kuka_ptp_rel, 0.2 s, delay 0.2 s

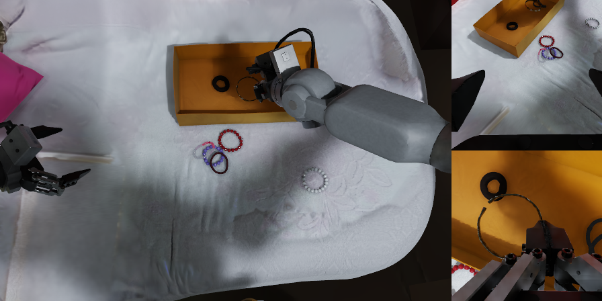R joints 4 65 -69 67 98 -24 25, 654 -55 100, 52 20 -83, 36 -93 0, 2. L joints 0 5 55 -106 -60 3 39, 422 313 317, 45 -65 -61, -82 -57 -1, 98. Camera 125 54 1104, 34 -2 -94, -5 -100 0

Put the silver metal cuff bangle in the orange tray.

R: PTP_REL {A1 -0.75, A2 1.46, A3 -0.41, A4 -3.13, A5 -0.69, A6 0.68, A7 -1.75}
R: GRIP(0.0)
L: GRIP(98.4)
